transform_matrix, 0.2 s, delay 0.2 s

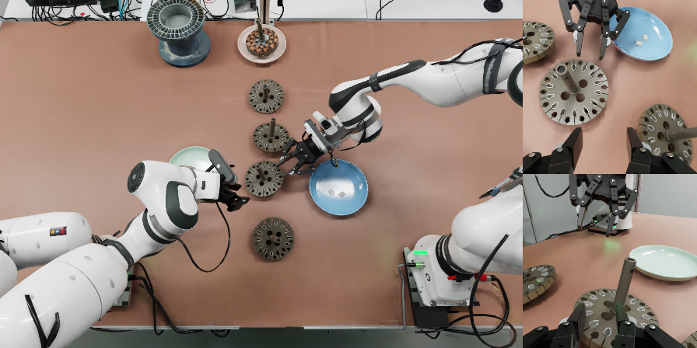R 274 -47 81, -48 81 -34, 85 52 3, 36. L 174 82 137, 13 -60 -79, -82 -51 25, 50. Camera -93 25 1043, 34 0 -94, 0 -100 0
right matrix: -0.201 0.854 -0.481 0.274 0.280 0.520 0.807 -0.047 0.939 0.027 -0.343 0.081; gripper: 0.036
left matrix: 0.551 -0.824 0.131 0.174 -0.616 -0.508 -0.602 0.082 0.563 0.251 -0.788 0.137; gripper: 0.050

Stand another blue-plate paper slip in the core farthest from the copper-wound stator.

right matrix: -0.341 0.622 -0.705 0.263 0.083 0.767 0.637 -0.094 0.936 0.159 -0.313 0.097; gripper: 0.032
left matrix: 0.265 -0.964 -0.017 0.135 -0.708 -0.182 -0.682 0.082 0.655 0.193 -0.731 0.126
